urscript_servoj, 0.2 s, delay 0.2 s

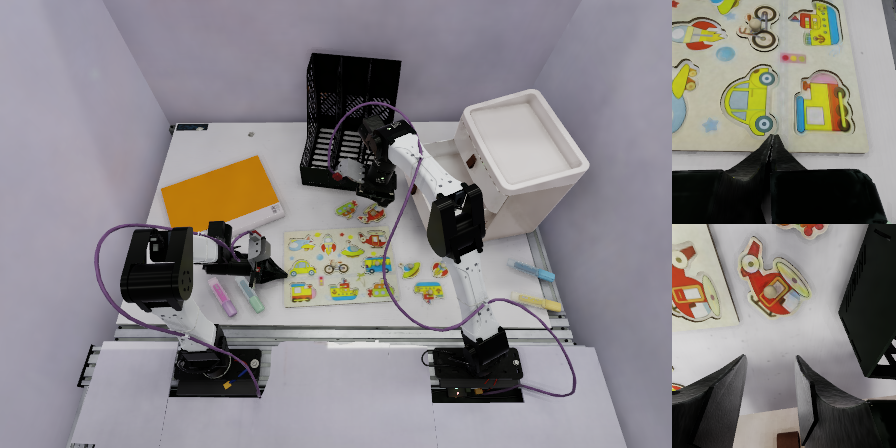R joints 26 136 129 -77 -10 -60, 421 -103 87, 1 19 -98, 100 -7 0, 38. L joints 3 99 33 -21 73 81, 225 163 24, 6 -96 -29, -99 -9 11, 0. Camera -169 9 957, 51 2 -86, 0 -100 -2
servoj([0.4569, 2.3669, 2.2479, -1.3482, -0.1745, -1.0410]) # right
rq_move(137) # right
servoj([0.0467, 1.7262, 0.5763, -0.3665, 1.2797, 1.4071]) # left
rq_move(255) # left

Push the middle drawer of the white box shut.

servoj([0.5047, 2.2723, 2.1917, -1.3906, 0.1608, -1.1931]) # right
rq_move(133) # right
servoj([0.0447, 1.7222, 0.5632, -0.3643, 1.2189, 1.3882]) # left
